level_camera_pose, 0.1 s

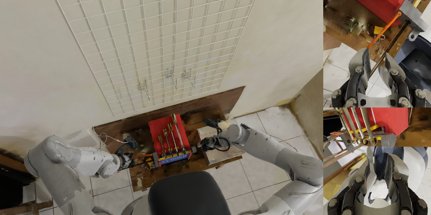R 195 1227 328, -60 80 2, 80 60 -5, 26. L -154 1266 270, 45 84 29, 75 -18 -63, 26. Camera 1481, -1 91 41, 100 1 0
R549807332440580502580560495026 L461817318545584529575482437026

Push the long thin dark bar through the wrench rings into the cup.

R549807332440580502580560495025 L454819315551580530567485427025
